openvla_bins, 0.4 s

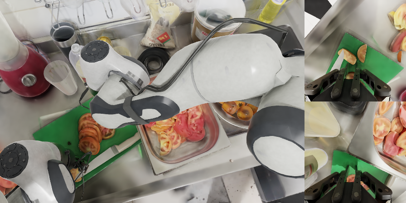R -156 22 888, -5 41 91, 75 62 -24, 24. L -255 198 822, 5 23 97, -92 -38 14, 24. Camera 870, 0 -35 -94

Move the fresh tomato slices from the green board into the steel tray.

120 138 128 127 122 113 71 131 120 127 128 128 128 70
